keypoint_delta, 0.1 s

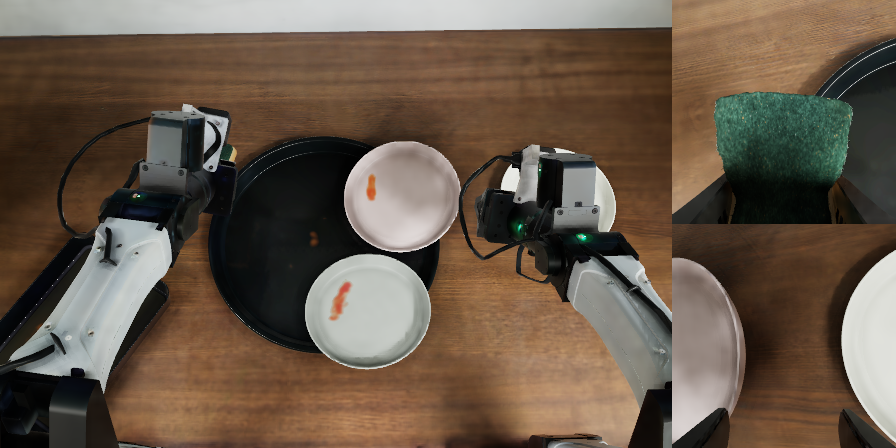R 238 797 348, -15 80 59, 98 20 -3, 53. L -174 757 381, 2 79 61, 99 8 -14, 45. Camera 901, 1 93 37, 100 -1 0

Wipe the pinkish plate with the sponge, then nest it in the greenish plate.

R452499494523500515532493500 L500500500496500500504501499
